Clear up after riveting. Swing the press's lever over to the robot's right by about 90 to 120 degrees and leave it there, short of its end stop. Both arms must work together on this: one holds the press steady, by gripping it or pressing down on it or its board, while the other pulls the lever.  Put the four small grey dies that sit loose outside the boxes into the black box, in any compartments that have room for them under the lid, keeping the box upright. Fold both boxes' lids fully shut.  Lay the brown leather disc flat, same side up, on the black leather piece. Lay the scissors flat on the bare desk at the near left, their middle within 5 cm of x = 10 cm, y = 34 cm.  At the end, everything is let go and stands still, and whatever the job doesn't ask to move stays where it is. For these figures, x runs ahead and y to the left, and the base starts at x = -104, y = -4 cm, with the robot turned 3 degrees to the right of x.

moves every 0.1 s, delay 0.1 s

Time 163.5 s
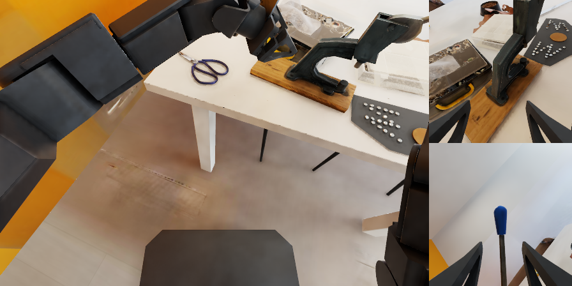C560 R606520309563442551569572496049e597597233 L540561351586547520515513402069e431546306

R499498499
R499498499
R499498499
R499498499
done
